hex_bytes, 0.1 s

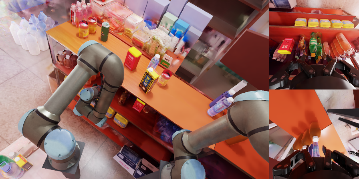R 959 687 347, -16 86 47, -95 -1 -32, 56. L 44 1054 714, 38 67 64, -86 0 50, 87. Camera 1730, 21 79 57, 97 -26 0

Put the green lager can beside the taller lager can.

7E08047C48008008005C870081E7177E18447EE008
